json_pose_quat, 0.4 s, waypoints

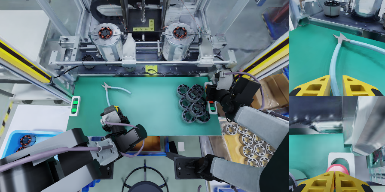R 345 -317 14, 71 4 -70, 0 -100 -6, 0. L 241 144 14, 89 39 -24, 41 -91 6, 13. Camera 92 0 591, 34 0 -94, 0 -100 0
{"right": {"position": [0.345, -0.317, 0.014], "rotation": [0.026, -0.923, 0.009, -0.384], "gripper": 0.000}, "left": {"position": [0.241, 0.144, 0.014], "rotation": [0.107, -0.765, -0.184, -0.608], "gripper": 0.013}}

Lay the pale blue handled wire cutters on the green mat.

{"right": {"position": [0.340, -0.319, 0.007], "rotation": [0.024, -0.928, 0.014, -0.371]}, "left": {"position": [0.240, 0.149, 0.008], "rotation": [0.131, -0.769, -0.172, -0.601], "gripper": 0.000}}
